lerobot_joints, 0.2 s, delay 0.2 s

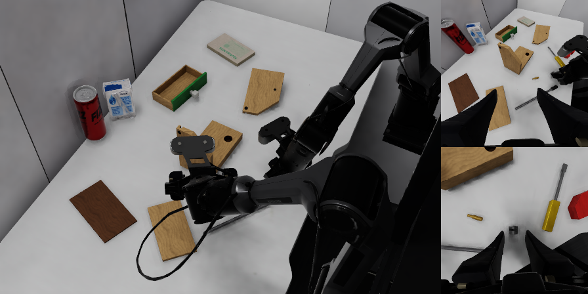R joints 68 119 -71 -28 54 113, 207 1 33, 30 -17 -94, -46 -89 2, 35. L joints 4 85 -44 -61 47 105, 313 184 161, 37 -61 -70, -85 -52 0, 74. Camera -14 731 1023, 30 -57 -77, -89 -46 0
{"right_j1.pos": 68.1, "right_j2.pos": 119.2, "right_j3.pos": -71.0, "right_j4.pos": -27.8, "right_j5.pos": 53.7, "right_j6.pos": 112.8, "right_grip.pos": 35, "left_j1.pos": 4.1, "left_j2.pos": 84.7, "left_j3.pos": -43.8, "left_j4.pos": -61.2, "left_j5.pos": 46.6, "left_j6.pos": 104.6, "left_grip.pos": 74}

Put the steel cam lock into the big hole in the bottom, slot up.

{"right_j1.pos": 66.9, "right_j2.pos": 120.7, "right_j3.pos": -70.1, "right_j4.pos": -28.4, "right_j5.pos": 50.3, "right_j6.pos": 114.5, "right_grip.pos": 36, "left_j1.pos": 4.1, "left_j2.pos": 84.7, "left_j3.pos": -43.8, "left_j4.pos": -61.2, "left_j5.pos": 46.6, "left_j6.pos": 104.6, "left_grip.pos": 75}
